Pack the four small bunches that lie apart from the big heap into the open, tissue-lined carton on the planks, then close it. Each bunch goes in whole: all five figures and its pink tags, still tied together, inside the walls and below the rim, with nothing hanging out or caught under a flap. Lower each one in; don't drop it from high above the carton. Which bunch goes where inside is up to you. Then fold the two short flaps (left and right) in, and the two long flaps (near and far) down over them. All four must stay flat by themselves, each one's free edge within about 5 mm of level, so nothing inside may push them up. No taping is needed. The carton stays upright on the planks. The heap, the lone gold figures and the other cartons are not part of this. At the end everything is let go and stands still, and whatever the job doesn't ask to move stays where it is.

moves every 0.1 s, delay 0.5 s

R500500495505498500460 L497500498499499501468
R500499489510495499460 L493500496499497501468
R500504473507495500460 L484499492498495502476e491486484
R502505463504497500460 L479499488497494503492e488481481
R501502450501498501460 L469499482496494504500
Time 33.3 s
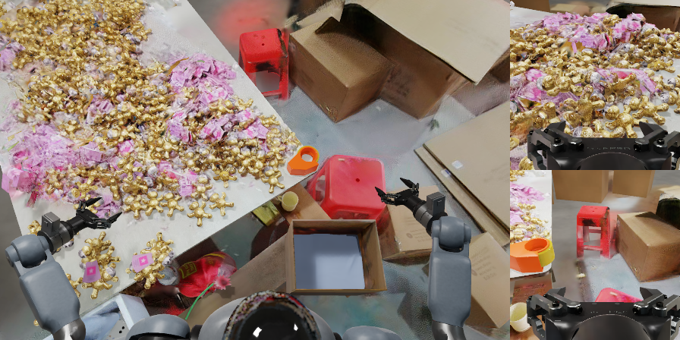C565 R623768362472557577594500533103e623736215 L371773343545559567584499445104e389739219

R499501441499497501460e490485450 L464498479496494503500
R500500436497497500463e488480449 L456497475496492503500e489479484
R500501434495498500476 L453498473495492503500e488476483
R499501433494498501491 L450500471494492504500
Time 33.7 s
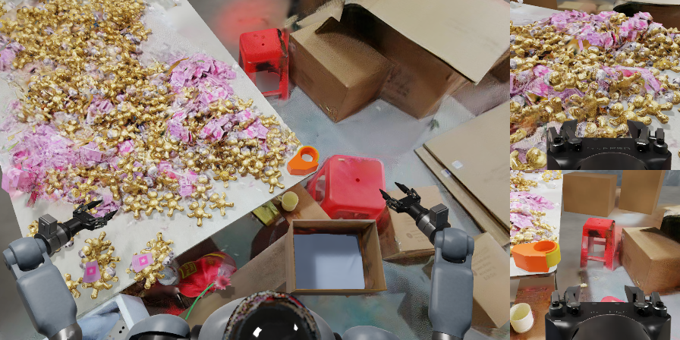C565 R623768356468549581592496539058e621736207 L367773341540561568587499450073e388736216

R499501433493498500500 L451498472495491504500
R500501434492498500500 L451498472495491503500
R501500433491498499500 L452498472495492503500e488474492
R502500435490497499500 L450498472495491503500e487472493
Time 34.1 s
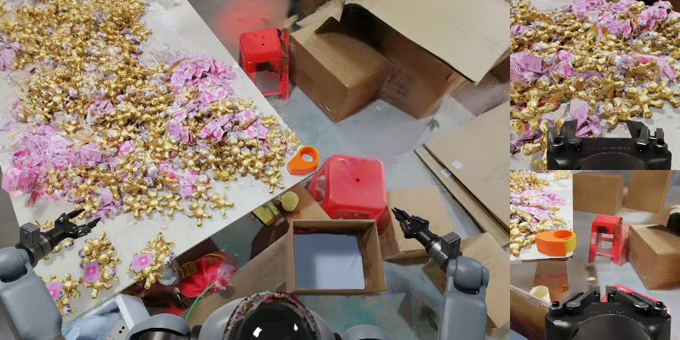C565 R624768332464550579591498542005e617731189 L352771332531566568591500458072e384729210

R501501436489497499500 L450500470494491503500
R501501446488496499500 L453502473494491502500
R500501455488496500500 L456504475494492502500
R500500471488494500500 L464510479494493502500
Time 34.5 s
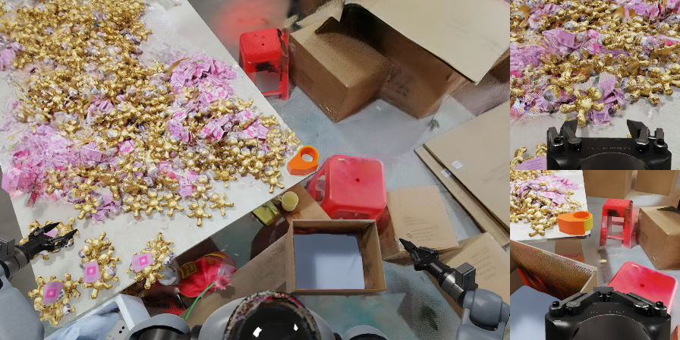C565 R625769305462558572589503545000e610723172 L333770320520572566595502469072e381723207

R501501480488493500500e525462503 L471514482494493501500e493484503
R502500491493496500500e520466503 L480517487494494500500e493485503
R502502495 L486518489493495500500
R501502498 L493515493495497499500
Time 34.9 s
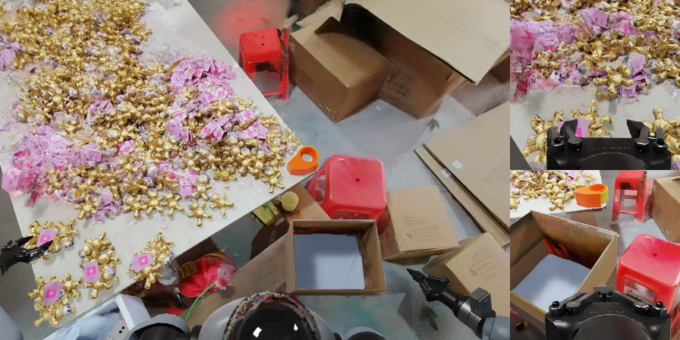C565 R626769281459569560587509549000e607711162 L315770309510578562598503480072e377714205

L498511498497498499500
Re504489500 L500507500
Re504489500 L500503500
R501501498
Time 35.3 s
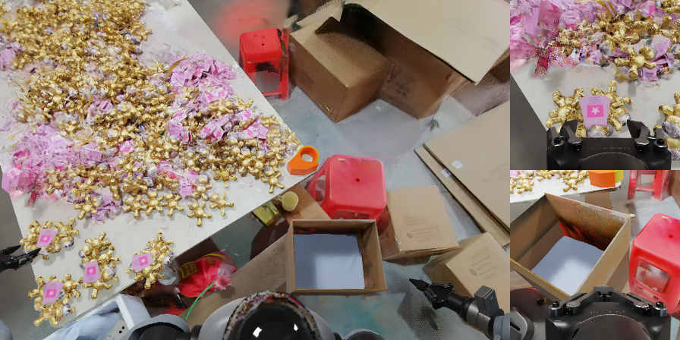C565 R626769275455575548583516553000e613700162 L305775303504582556599503489072e375709207

hold
hold
hold
hold
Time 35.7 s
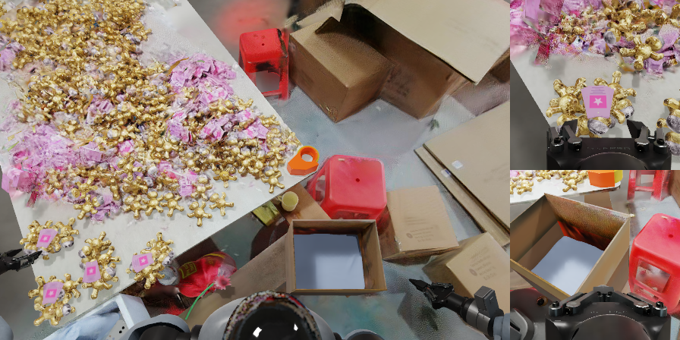C565 R626769275455575548584516553000e613698162 L304779302503585553600502491072e374708209

L500505505500500500488
L499509510500500500488
L499518518500500500491
L499525523
L500526520499500500500
L500523516498500500500
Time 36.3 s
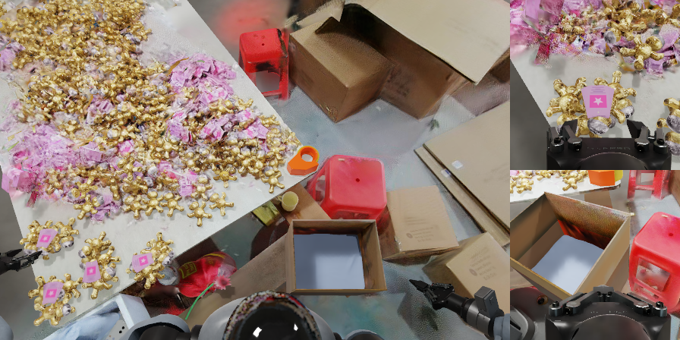C565 R626769275455576548584516553000e614697162 L303779302503585553600501491071e374708210

L500516510497500501500
L500510505497500501500
L499504502
hold
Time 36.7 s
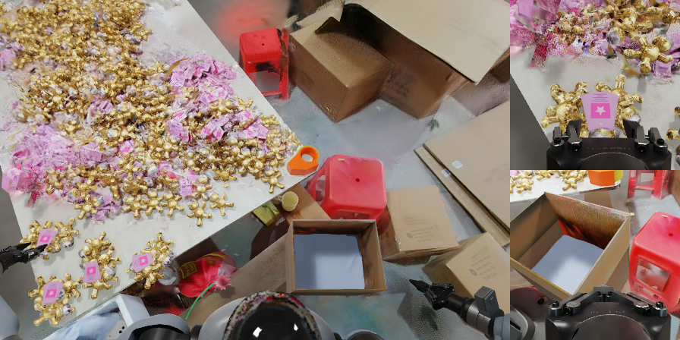C565 R626769275456576548584516553000e614697162 L303787310503585553600502491061e373709216

hold
hold
hold
L500500499499500500460
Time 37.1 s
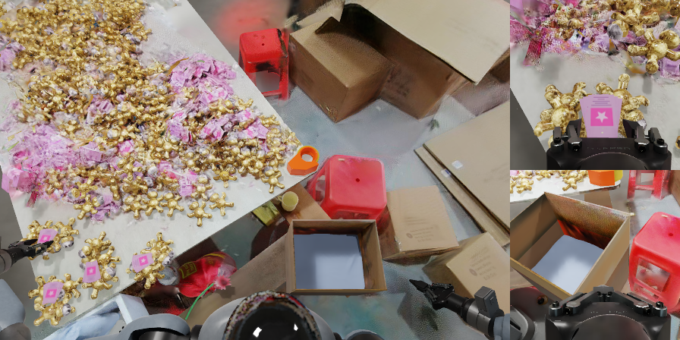C565 R626769275456576548584516553000e614697162 L303793314503586551600502491061e372710222

L500500500500500500460
L501500500500500500460
L501500500500500500460
L501500500500500500460
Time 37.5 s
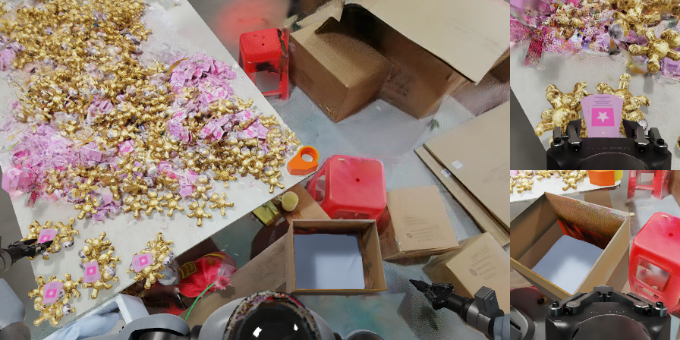C565 R626769275456576548584516553000e614697162 L303793314503586550600502491061e372710222

hold
hold
hold
hold
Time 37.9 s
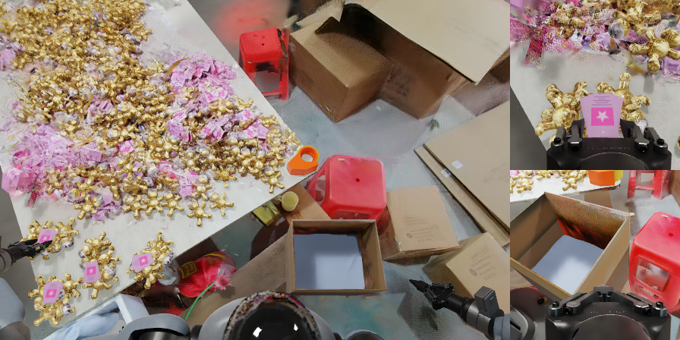C565 R626769275456576548584516553000e614697162 L303793314503587550600502491052e372710222

R494500503502500500500 L500496500503500499490
R488499506503500500500 L500492500506500499490
R471500512504498502500 L500482500508500499490
R458500519505496503500 L501474501510500499490
R444501524505495504500e498508501 L501461503511501499490
R437501528506494505500e500511503 L502456501511501499490
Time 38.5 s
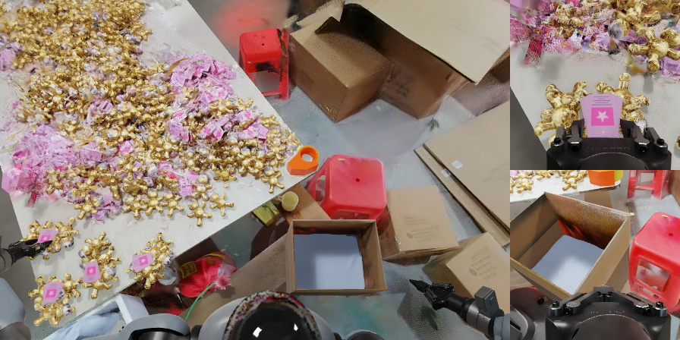C565 R626769275456575549584515553000e613697162 L303793314503586550600502491052e372710222

R432501529506493505500 L501443502513502500490
R432501530506492505500 L502436502513502499490
R432502529505492505500 L502430502513502500490
R433503528505492505500 L504429502513502500490
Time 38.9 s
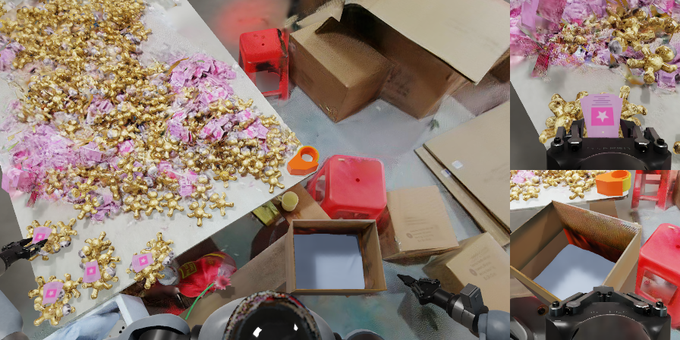C565 R615770280453572552582514555000e612700161 L303785313503580560600502492052e373711216

R433509523504492504500 L513437500513503500490
R435515519503493504500 L520443501512503499490
R436524511502493503500e507525522 L531454499511505498490e509503478
R437531506501493503500e504528522 L539459500511506499490e511503476
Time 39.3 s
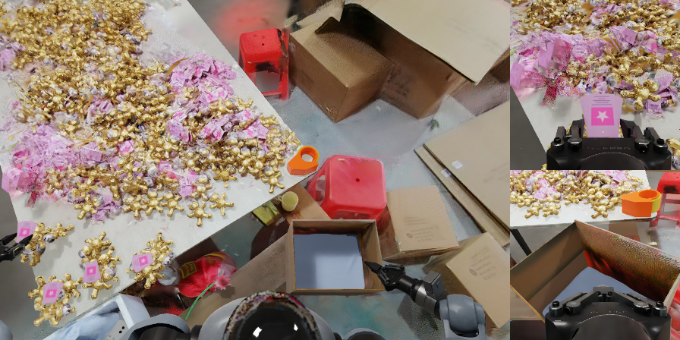C565 R589771291444564552576515563000e613705165 L303762313505568573600503491052e375712209

R439528504501493503500 L549474496509507499490
R442526503501493502500 L558479497509508497490
R445519503501493502500 L568487497508510496490
R447515502501494503500 L574491497508511496490e524514472
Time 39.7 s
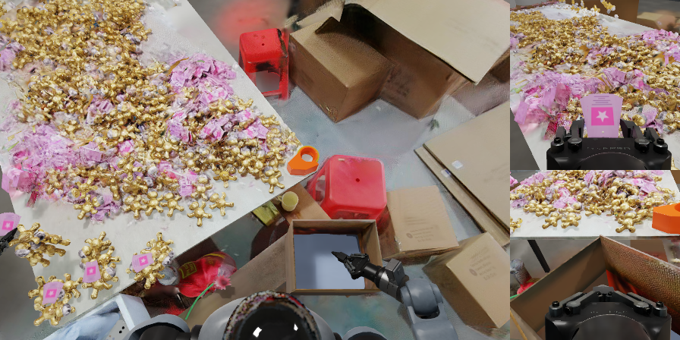C565 R564777299436559549569516571000e618713173 L309738313508555583599504488052e378713203

R452515503502495502500 L577495497507510496490e525510470
R455518502501495502500 L576499495505510496490
R463521502500495501500 L578498496505511495490
R470523502499496500500 L578496496506511495490
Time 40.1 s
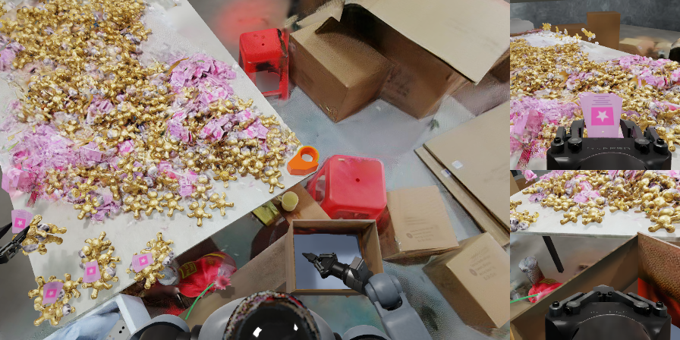C565 R540789299430556544561517577000e619724182 L328728312517543589598503480052e385718193

R481518502499497499500 L578496496505511495490e524505479
R489512501500496499500 L578495495505511494490e522500479
R499501502500499500500 L578498494503512495490
R504493501500502501500 L577498494503512495490
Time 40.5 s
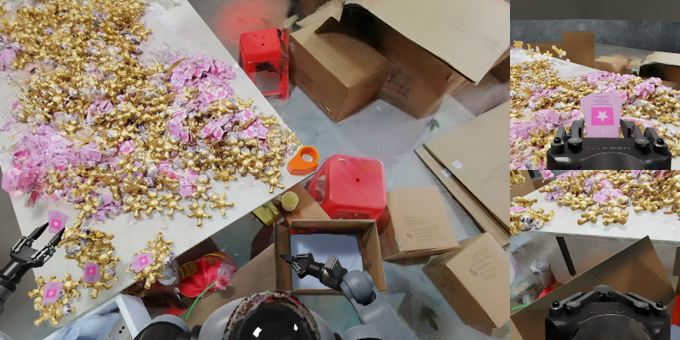C565 R521796299425554539555517582000e614734189 L357727311531533589595499467052e396724182

R513480500501504501500 L578496494503512494490
R519471499501503501500 L577496494503513494490e514501490
R531463499500504500500 L577496494503513494490e509498492
R538459499500504499500 L576497493503513495490
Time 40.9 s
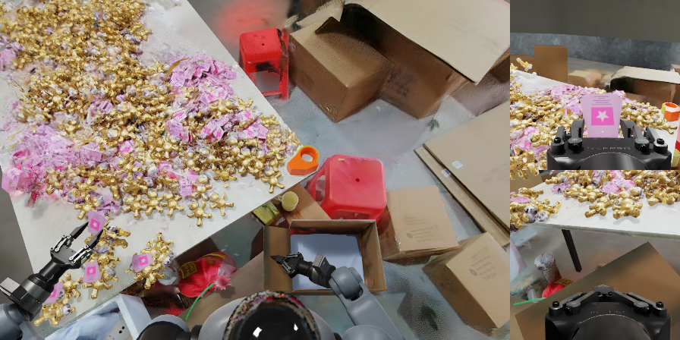C565 R515802299424555535551517584000e612739193 L387726310546524586589494454052e406727176

R547462498500505498500 L577497492503514494490
R552467497499506498500 L576496492503515494490
R559476496499506497500e509461478 L576496492502514495490
R563482496499506497500e504466478 L576495492502514495490
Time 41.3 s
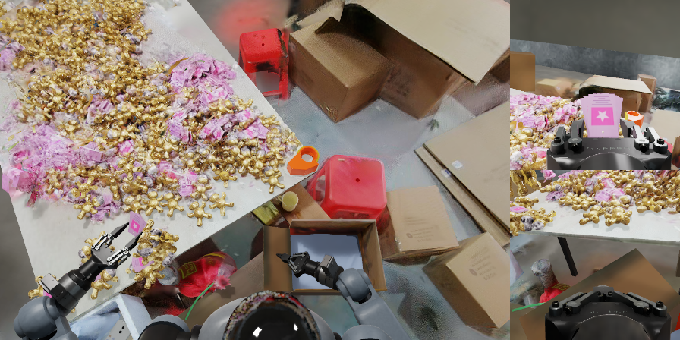C565 R522794300425554539556518581000e615734189 L417725308561517578580490440052e413729172

R566486496499507497500 L577494492502514495490
R569489496498508497500 L576495492502514495490
R569490494497507496500 L576494491502514495490
R568491492497507496500 L575494491502514495490
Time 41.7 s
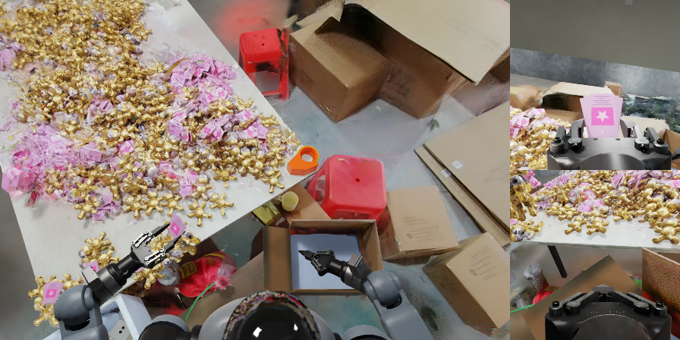C565 R542780300430555545562517576000e620721181 L447725307575510566566486426052e415731172

R566493485496507496500 L575494490502513495490
R565495479495508496500 L574494490502513496490
R562496472494507495500 L574494490501512497490
R560498466494507495500 L573494491501511497490
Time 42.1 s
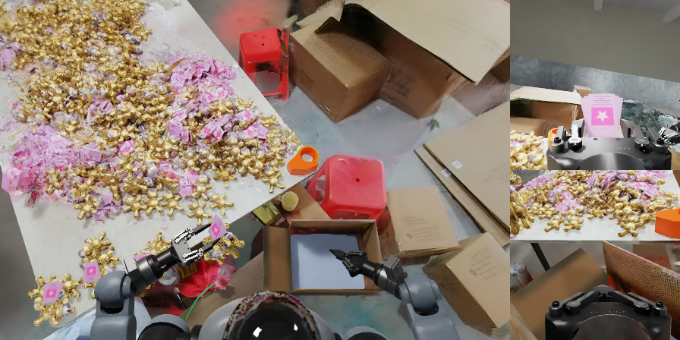C565 R568773300436559550570516570000e620710173 L477725305586504551551484415052e413735178

R558500463494506496500 L574493490502511497490
R555501462495506496500 L573495491502510498490
R547501468495505496500 L573496491501509499490
R538501473495504498500 L573496491501509499490
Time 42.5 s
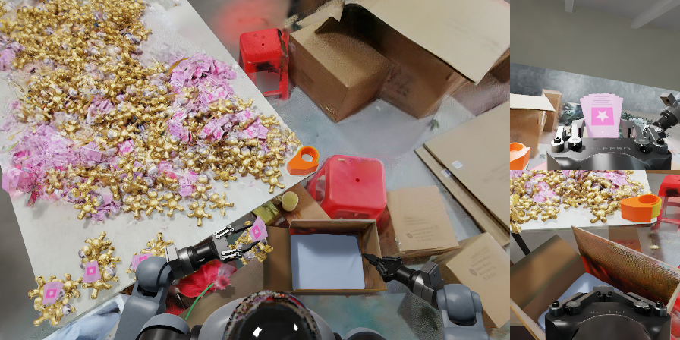C565 R594770294445565552577515563000e617705168 L506725304593500536535483408052e411745192

R525500482496502499500 L570496492502509500490e532519555
R516501488497501499500 L568498493502508501490e529513557
R506500494 L559499493503507502490
R502500497e504489501 L551499493503507502490
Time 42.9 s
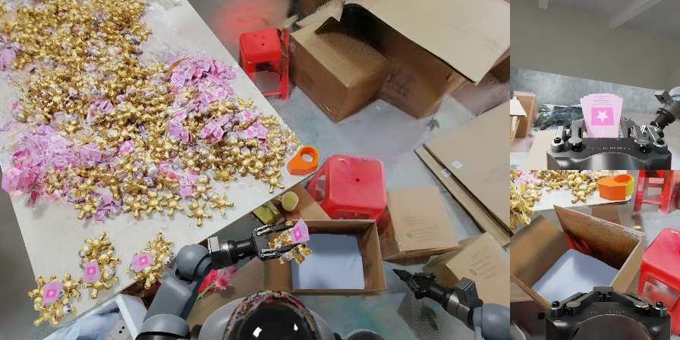C565 R617769281453572551582514555000e614699163 L536724302597497523523485404052e419758212

Re505488501 L540500496503506503490e516499544
R500501499 L533501497503505503490e508495546
L521502497504505504490
L514501497504505504490
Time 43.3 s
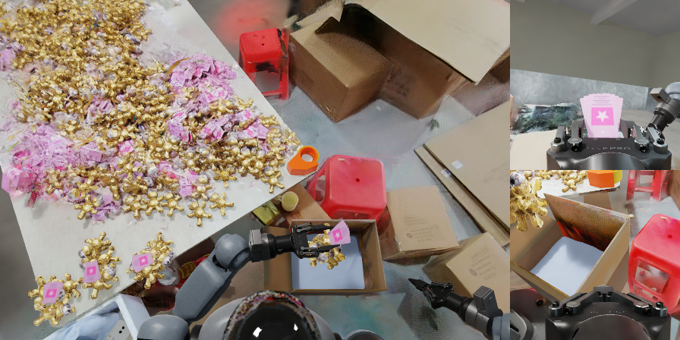C565 R626769275456575549584515552000e614696162 L564722300599498513512487402052e431765233

L507499498502503502490e497493523
Re502495501 L503499498e494495514
Re502495501 L501501499
hold
